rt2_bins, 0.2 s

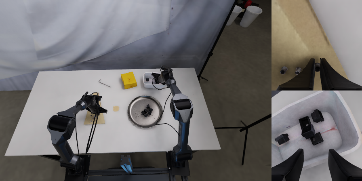R 542 -267 104, 46 0 -89, -48 -84 -25, 36. L 330 207 35, 4 -3 -100, -26 -97 2, 7. Camera -117 -44 1026, 53 -3 -85, -6 -100 0

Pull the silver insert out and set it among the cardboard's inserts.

0 108 135 125 116 136 142 165 128 128 124 128 128 127 255
